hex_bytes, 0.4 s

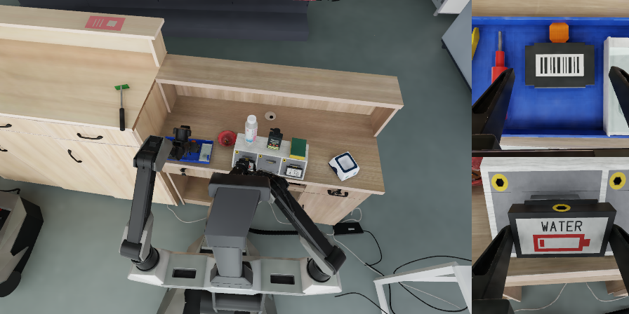R 42 1034 575, 20 33 92, 98 -1 -21, 76. L -238 1040 694, 6 74 67, 100 0 -9, 80. Camera 1104, -1 86 51, 100 1 0

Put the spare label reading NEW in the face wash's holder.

7BD7FA870805806807AB18008008008008008003B7
